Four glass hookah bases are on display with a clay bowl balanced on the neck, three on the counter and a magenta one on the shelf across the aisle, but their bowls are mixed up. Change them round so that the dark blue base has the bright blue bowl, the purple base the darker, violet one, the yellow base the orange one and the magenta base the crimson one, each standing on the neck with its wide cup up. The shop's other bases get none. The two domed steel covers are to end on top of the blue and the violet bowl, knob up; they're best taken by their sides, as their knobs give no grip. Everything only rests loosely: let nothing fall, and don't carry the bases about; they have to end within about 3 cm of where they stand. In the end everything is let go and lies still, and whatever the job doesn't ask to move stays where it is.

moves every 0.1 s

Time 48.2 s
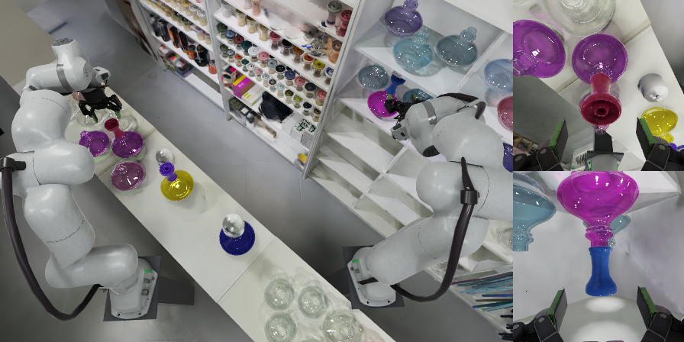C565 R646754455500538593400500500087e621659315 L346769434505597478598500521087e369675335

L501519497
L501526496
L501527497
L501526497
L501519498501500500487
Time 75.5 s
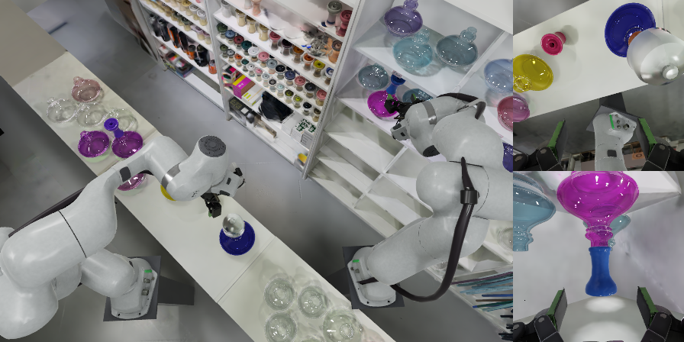C565 R646754455500538593400500500087e621659316 L461747334481598491547501412087e382658268

L559506463498514501500
L554511471498509501500
L540516482498503501500
L530520490
L517516498
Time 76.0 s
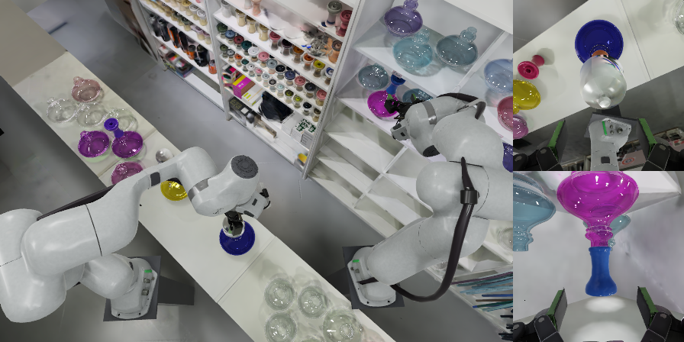C565 R646754455500538593400500500087e621659316 L477751323480597489536497407087e388657276

L509511503
L504505505504498501500
L502502505505499501500
L501502505505499501500
L501502505505499501500
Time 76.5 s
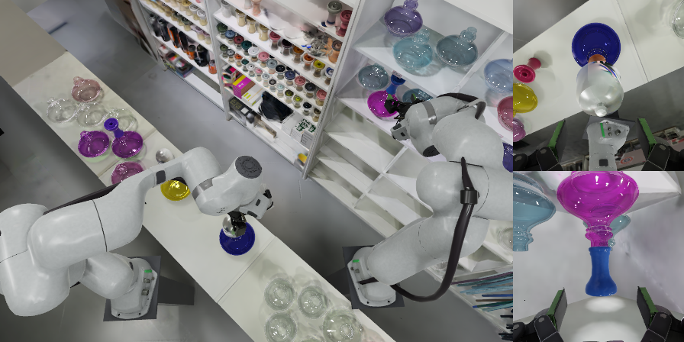C565 R646754455500538593400500500087e621659316 L479752323479597489536497407087e389657278

L500502505504499501500
L500503504503499500500
L499503503
L498503503
L497503502
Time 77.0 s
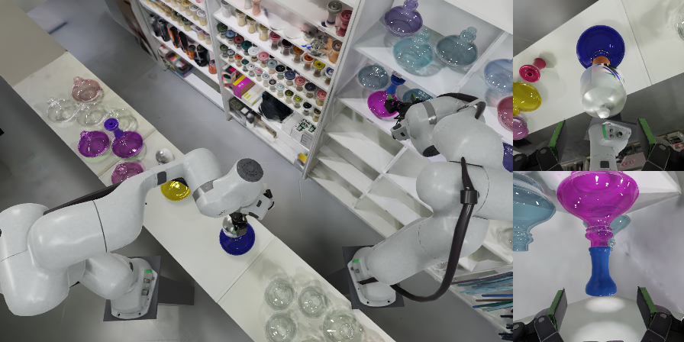C565 R646754455500538593400500500087e621659316 L480752324479597492537500407087e389657278

L497502501
L498502500
hold
hold
hold
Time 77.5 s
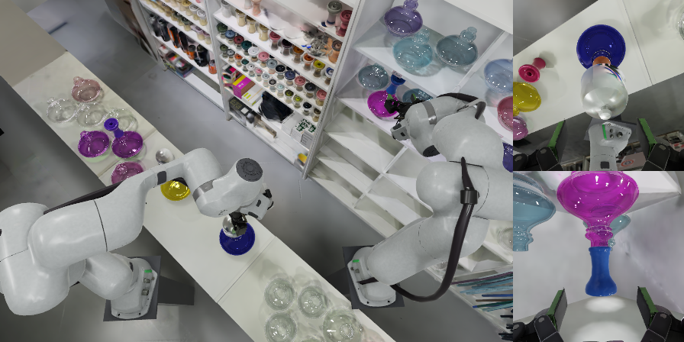C565 R646754455500538593400500500087e621659316 L479753324479597491537500407087e389657279

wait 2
L502499498
L505499497
L505499496
L505499497
L504499498
L504499499
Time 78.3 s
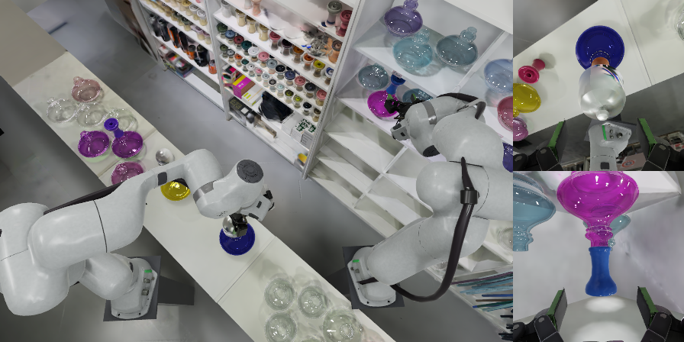C565 R646754455500538593400500500087e621659316 L480753324480598492536500407087e389657279

L504507499
L504515499
L503523499
L502528498
L501527498
L501523499
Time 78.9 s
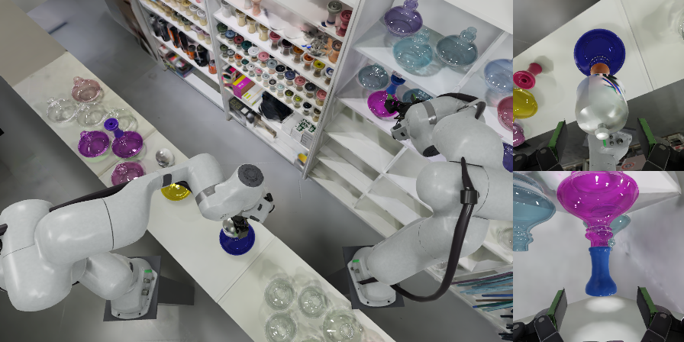C565 R646754455500538593400500500087e621659316 L481760324480598492537500407087e391657281

L501518499
L501514499
L501512499
L501511499
L501511499
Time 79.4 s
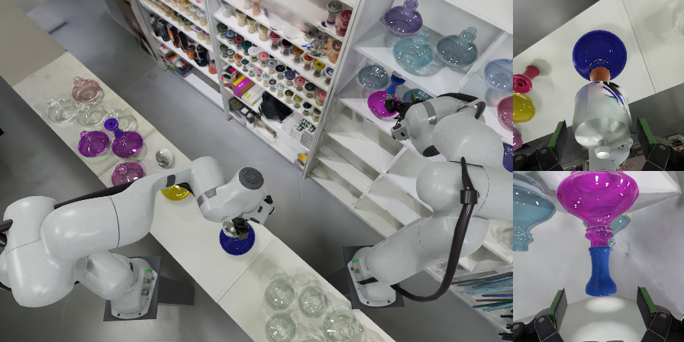C565 R646754455500538593400500500087e621659316 L481765324480598491537499407087e392657283

L501512499
L501512499
L501512499
L501510499
L501509499
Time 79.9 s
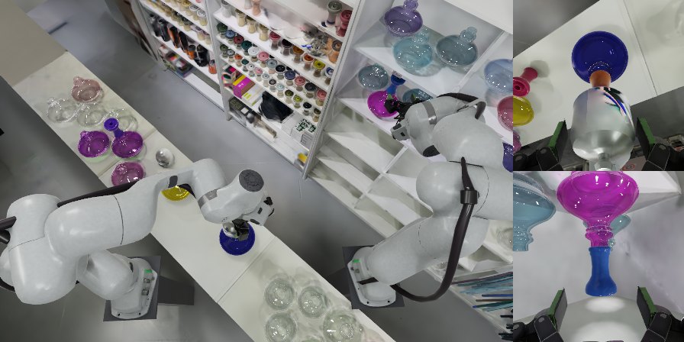C565 R646754455500538593400500500087e621659316 L480768324480598491537499407087e393657284

L501506499
L501504499
L501503499
L501502499
L501502499
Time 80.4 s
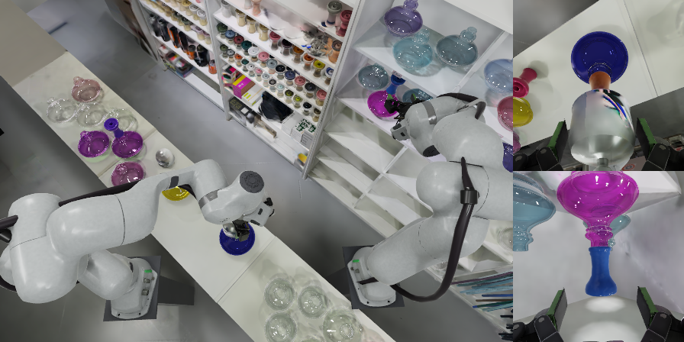C565 R646754455500538593400500500087e621659316 L481769323479598492537500407087e393658284

hold
hold
hold
hold
hold
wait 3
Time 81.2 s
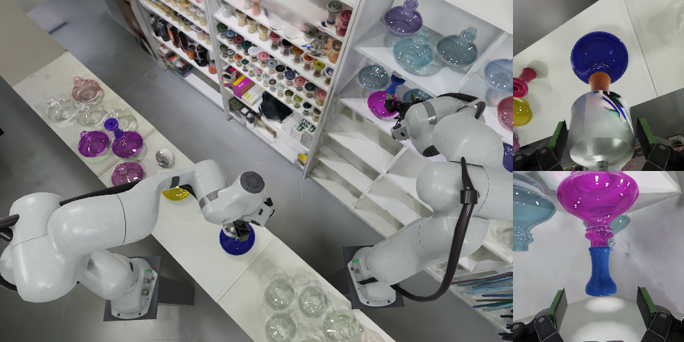C565 R646754455500538593400500500087e621659316 L481770323479597492537500407087e393658285

hold
hold
hold
L500499500500500500460
L500499501500500500460
